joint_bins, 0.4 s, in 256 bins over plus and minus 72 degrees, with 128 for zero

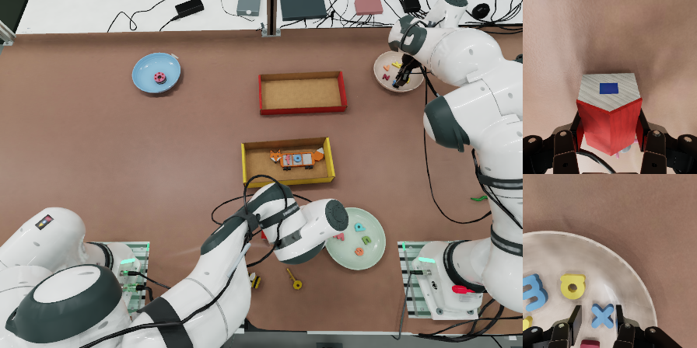R joints 34 56 -42 -88 45 127 90, 697 -510 17, 0 -1 -100, -92 39 0, 40. L joints 55 -49 -129 -106 -33 112 33, 101 8 35, 2 37 -93, -100 5 0, 52. Camera -12 26 938, 33 2 -94, -1 -100 -2

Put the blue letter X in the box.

128 128 128 128 128 128 128 105 128 128 128 128 128 128 128 34
